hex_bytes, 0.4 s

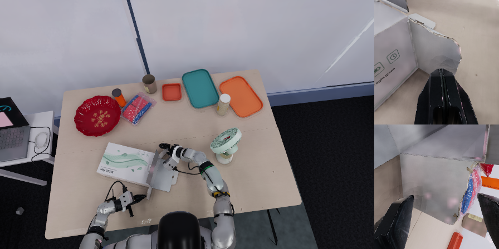R -126 1012 319, -75 57 34, -50 -82 28, 64. L -213 1024 100, 84 42 35, 40 -3 -92, 0. Camera 1076, -1 91 41, 100 1 0

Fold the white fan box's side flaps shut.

80474A7AF7EF8637C85618E97F0A2CABB8DF6F2FFF
